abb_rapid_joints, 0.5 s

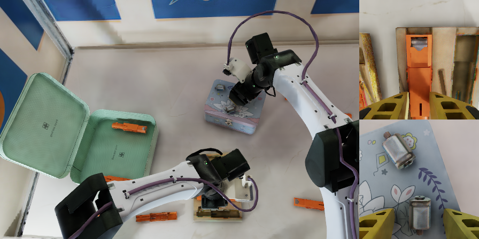R joints 20 134 122 -57 -13 -29, 497 -86 90, 25 33 -91, 79 -61 -1, 44. L joints -58 106 71 -46 5 30, 181 -17 38, 0 -18 -98, -100 -3 0, 18. Camera 11 7 856, 45 11 -89, 5 -99 -10
T_ROB_R: MoveAbsJ [20.3,133.6,122.5,-57.4,-12.7,-29.3], vmax, fine, tool0;
T_ROB_R: g_MoveTo 44.0;
T_ROB_L: MoveAbsJ [-58.5,106.0,71.4,-46.0,5.0,30.2], vmax, fine, tool0;
T_ROB_L: g_MoveTo 17.9;

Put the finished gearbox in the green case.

T_ROB_R: MoveAbsJ [20.3,133.3,122.3,-56.9,-12.7,-29.4], vmax, fine, tool0;
T_ROB_R: g_MoveTo 43.6;
T_ROB_L: MoveAbsJ [-58.5,104.9,73.0,-48.7,5.0,30.2], vmax, fine, tool0;
T_ROB_L: g_MoveTo 6.2;
